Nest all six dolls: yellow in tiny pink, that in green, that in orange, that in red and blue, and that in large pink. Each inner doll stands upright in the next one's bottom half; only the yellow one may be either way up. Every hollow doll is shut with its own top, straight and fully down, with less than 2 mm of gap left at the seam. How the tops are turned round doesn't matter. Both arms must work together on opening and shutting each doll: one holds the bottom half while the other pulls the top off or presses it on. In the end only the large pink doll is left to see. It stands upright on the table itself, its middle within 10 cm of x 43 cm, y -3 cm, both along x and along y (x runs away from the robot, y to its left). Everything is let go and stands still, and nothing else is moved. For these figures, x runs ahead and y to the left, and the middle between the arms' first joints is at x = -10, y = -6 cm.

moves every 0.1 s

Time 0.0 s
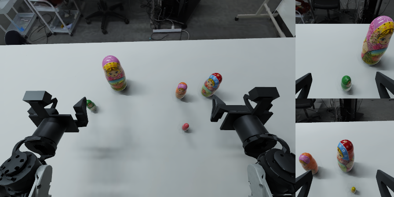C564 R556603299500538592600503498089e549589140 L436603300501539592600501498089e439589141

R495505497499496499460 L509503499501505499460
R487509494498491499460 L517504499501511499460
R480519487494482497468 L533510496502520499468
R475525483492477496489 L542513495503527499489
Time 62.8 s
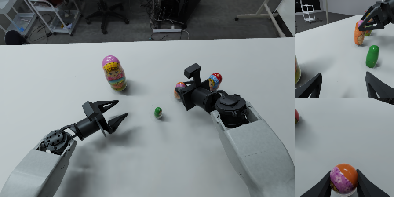C564 R524623320455558568584501555033e574596178 L473624301582514556556499417061e411592165

R486452498501476500490
R478456497502472499490
R469465496502472498490
R456480493502473498490
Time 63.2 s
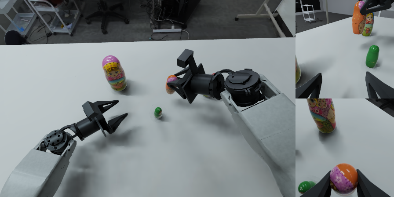C564 R515609318435558549561501579033e588592190 L473624301582514556556499417061e411592165

R444491490502473499490
R447500491501476499490 L505500503
R454501494501479500490 L509501506
R469505498501483500490 L512502509
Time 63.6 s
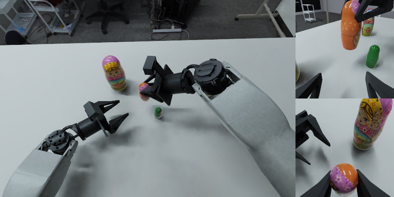C564 R489610310421558520525501597033e589589207 L474625301582513556557498418061e412593166

R480508502502486500490 L514500511
R491511503501490500490 L510499510
R497512503500492499490 L507499508
R499508502500495500490 L504500505
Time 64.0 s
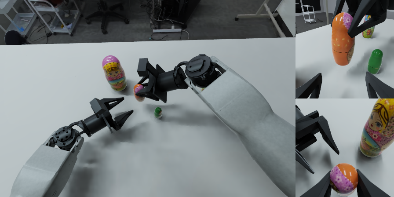C564 R486614311419558509512500599033e588588214 L477625304582513556557499418061e414594168

R499504502500497500490 L502500503
L501499502
hold
hold
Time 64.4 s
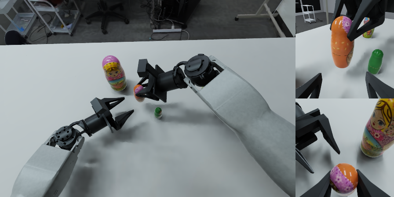C564 R486614312419558508510500599033e588588215 L478625304582513556557499418061e415594169

hold
hold
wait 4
L508502506
L515503512
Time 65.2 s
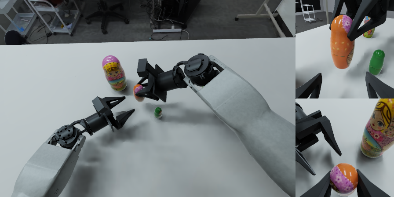C564 R486614312419558508510500600033e588588215 L478625305582514556557499418061e415594170

L522502518
L524501520
L519501517
L515500512
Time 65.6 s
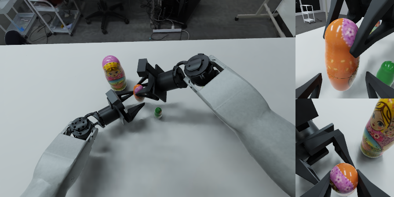C564 R486614312419558508510500600033e588588215 L488626312582513556557499418061e421597177

L508501507500500500491
L505501504500500500491
L502501502500500500482
L501501501500500500482
